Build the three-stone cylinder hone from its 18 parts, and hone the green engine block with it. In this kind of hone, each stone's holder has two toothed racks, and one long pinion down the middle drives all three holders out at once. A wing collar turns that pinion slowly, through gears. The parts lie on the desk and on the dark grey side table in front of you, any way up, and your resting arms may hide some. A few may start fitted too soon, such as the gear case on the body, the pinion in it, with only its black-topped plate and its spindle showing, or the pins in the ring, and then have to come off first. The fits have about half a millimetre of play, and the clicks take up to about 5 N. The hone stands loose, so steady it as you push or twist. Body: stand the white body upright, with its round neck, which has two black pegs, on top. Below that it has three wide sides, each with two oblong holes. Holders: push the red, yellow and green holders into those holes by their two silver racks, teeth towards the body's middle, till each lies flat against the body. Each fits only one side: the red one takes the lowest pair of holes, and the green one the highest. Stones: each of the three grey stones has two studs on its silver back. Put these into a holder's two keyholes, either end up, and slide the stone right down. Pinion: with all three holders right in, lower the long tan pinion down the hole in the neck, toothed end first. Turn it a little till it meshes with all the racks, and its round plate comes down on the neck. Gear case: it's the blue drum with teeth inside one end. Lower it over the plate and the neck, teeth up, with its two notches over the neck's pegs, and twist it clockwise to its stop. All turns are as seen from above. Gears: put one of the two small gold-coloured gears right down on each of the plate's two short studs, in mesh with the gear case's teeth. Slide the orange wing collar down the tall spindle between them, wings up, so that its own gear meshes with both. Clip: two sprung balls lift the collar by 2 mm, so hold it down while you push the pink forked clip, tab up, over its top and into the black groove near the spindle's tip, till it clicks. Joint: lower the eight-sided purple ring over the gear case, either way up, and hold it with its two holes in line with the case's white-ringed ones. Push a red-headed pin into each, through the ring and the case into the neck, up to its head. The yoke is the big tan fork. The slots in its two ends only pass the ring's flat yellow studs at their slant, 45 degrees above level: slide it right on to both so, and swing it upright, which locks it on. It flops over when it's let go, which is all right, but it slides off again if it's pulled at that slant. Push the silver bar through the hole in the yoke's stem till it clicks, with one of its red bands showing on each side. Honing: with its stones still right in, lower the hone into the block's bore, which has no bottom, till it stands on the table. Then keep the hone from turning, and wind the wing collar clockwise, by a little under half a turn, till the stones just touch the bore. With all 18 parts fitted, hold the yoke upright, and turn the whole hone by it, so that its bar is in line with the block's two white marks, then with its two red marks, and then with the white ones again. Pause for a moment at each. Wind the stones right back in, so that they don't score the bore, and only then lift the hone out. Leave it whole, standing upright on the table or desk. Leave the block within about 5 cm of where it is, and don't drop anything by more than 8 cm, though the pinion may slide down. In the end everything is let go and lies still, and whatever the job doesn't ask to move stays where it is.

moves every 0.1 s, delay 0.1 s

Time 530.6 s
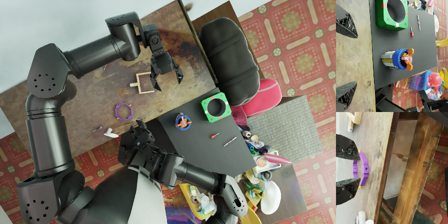C596 R453693216447569549430497428034e559628146 L504671260526569433407499464085e419603258

R528474504502504511500e521507458
R539471503503505511500e523506448
R548471498503504509500e522503440
R556473493504504507500e519498435
R562476486504504504500e516492431
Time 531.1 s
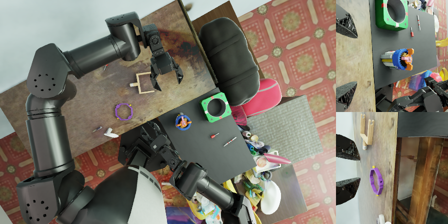C596 R472680216439557555427488432034e569630122 L504671260526569433407499464085e419603258

R565481477503502500500e512485430
R563485469502501496500e507479432
R559490463501500493500e503473436
R551493458499498491500e499469442
R544495457497497490500e496468451
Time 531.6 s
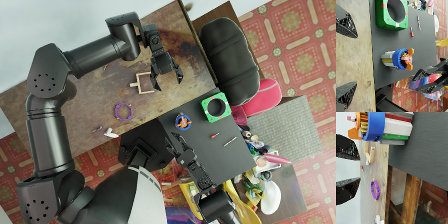C596 R503673201442559557426494433034e574621089 L504671260526569433407499464085e419603258

R536496459496496490500e494469459
R528498464496496491500e494472468
R519499472497497493500e495477477
R510499483498498496500e496486487
R502499493e499495495
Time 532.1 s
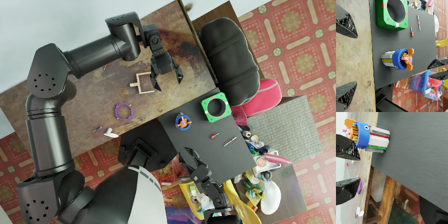C596 R518672183449570550430500429034e571608072 L504671260526569433407499464085e419603258

R499499498
R499499499
hold
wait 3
L502499499e499498500
L506498496500498500500e498497500
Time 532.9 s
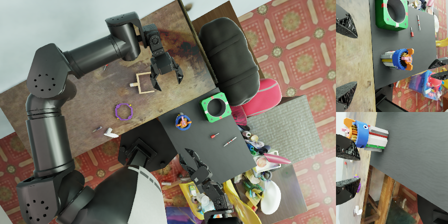C596 R518672182449571549430500428034e571606071 L504671260526569433407499464085e419603258

L511497491499495500500e496494500
L514497485498494501500e494492501
L515498481498492502500e493490500
L515500477498491502500e491488500
L511503474499490504500e489487500
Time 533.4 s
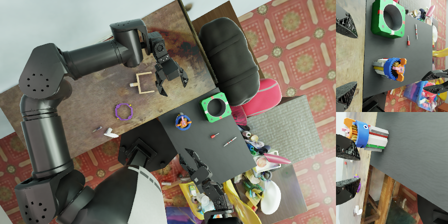C596 R518672182449571549430500428034e571606071 L512670254533568435412498453085e417599258

L506508471500488506500e488486500
L500511468501488508500e487485499
L490517466502489510500e487485498
L480521465504490511500e486486498
L468525465506491513500e484486497
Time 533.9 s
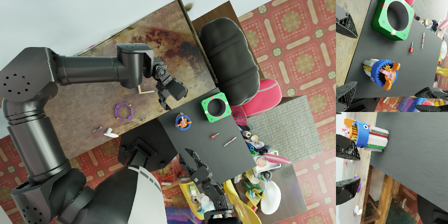C596 R518672182449571549430500428034e571606071 L513676239538574445426489433085e411592258

L457526466509492514500e484487496
L447526468511495514500e484487496
L439523471512497514500e484488496
L433520475513499514500e485490495
L431515479514502513500e485492495
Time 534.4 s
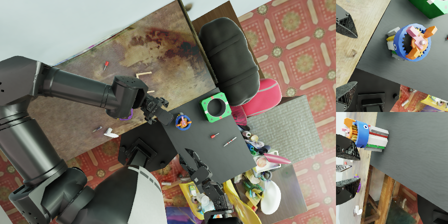C596 R518672182449571549430500428034e571606071 L488690226523591466439487422085e403586256

L432510483514504512500e486493495
L436504487513506510500e487494495
L443500492512507508500e488495496
L451498495511506507500e490497496
L461497497509506505500e493499497
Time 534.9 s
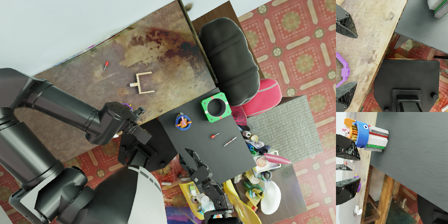C596 R518672182449571549430500428034e571606071 L456693221504599490435495424085e397582254

L473496498506505503500e495499498
L484497499504503502500e497500499
L494499499e500501500
hold
hold
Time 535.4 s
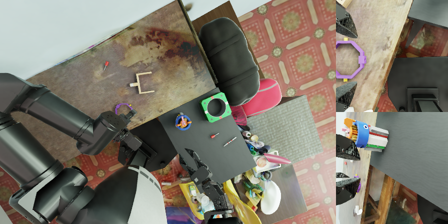C596 R518672182449571549430500428034e571606071 L446692220499600498431498428085e395582253

hold
hold
L504500496498499499500e497503499
L517501487493496495500e490510498
L535500477486491489500e480519495
L548495473480488485500e470526490
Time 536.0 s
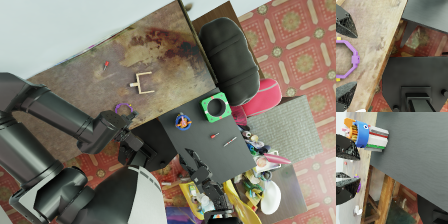C596 R518672182449571549431500428034e571606071 L451692216505599491433496426085e392585252

L555486480477485482500e463530484
L556476495478483479500e456529476
L547468516481483478500e452525467
L529465537485484479500e450516459
L506466555491485482500e451505453
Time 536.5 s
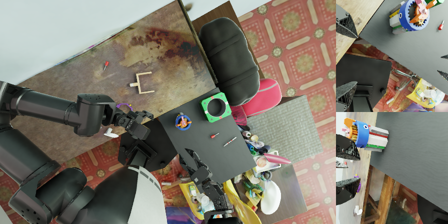C596 R518672182449571549431500428034e571606071 L477681212543581461450486415085e373597241

L481469565497487486500e455493449
L459472566503490491500e461482448
L444477559507493497500e469474450
L438481548508496501500e478470456
L440484536508498504500e486470463
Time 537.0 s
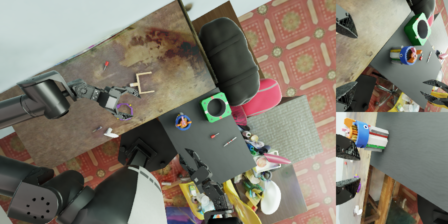C596 R518672182449571549431500428034e571606071 L462666240563571469460495408085e353592217

L451487524507499506500e492475472
L470492513504500504500e496484484
L487497505e499493493
L495500501
hold
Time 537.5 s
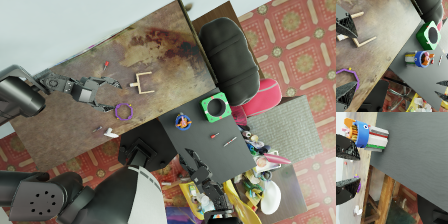C596 R518672182449571549431500428034e571606071 L446661249560576475461500408085e350583207

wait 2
L498500502e500501500
L497504506500501498500e499507501
L495509510500502495500e499514502
L490516511499504494500e499520504
L485524510499505494500e500524506
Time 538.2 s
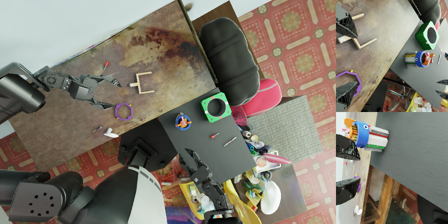C596 R518672182449571549431500428034e571606071 L444663251562574473458502409085e349587208

L480532506499507495500e501526507
L475539499499509497500e503527508
L472543493498511499500e504526509
L470544486497512501500e505524510
L470542483498512502500e506521509
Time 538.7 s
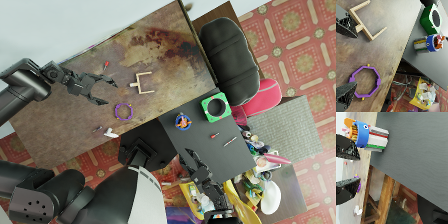C596 R518672182449571549431500428034e571606071 L432681251560570461443504418085e350599211

L472536482498511502500e505517508
L478528485498509503500e505512507
L486517491498505502500e503507505
L495506496e502503502
L499502499
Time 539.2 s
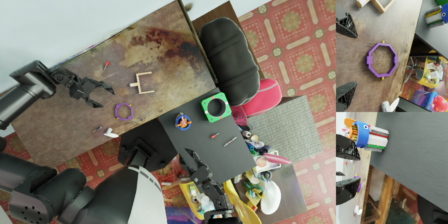C596 R518672182449571549431500428034e571606071 L421694244551571451431499428085e352605214

hold
hold
hold
L501500500500500500460
L501500500500500500460
L500500500500500500460
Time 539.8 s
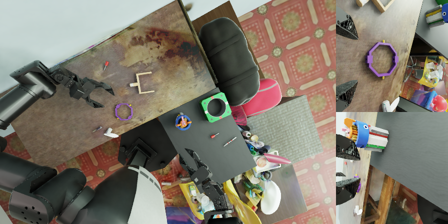C596 R518672182449571549431500428034e571606071 L421695244551571451431499428071e352606214

L500500500500500500473
L500500500500500500488
L500500500500500500495
hold
hold
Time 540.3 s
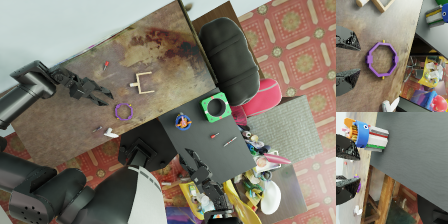C596 R518672182449571549431500428034e571606071 L421695244551571451431499428037e353606215

hold
L503504497
L506509494
L507510492
L507510492
L508510492
L508511492
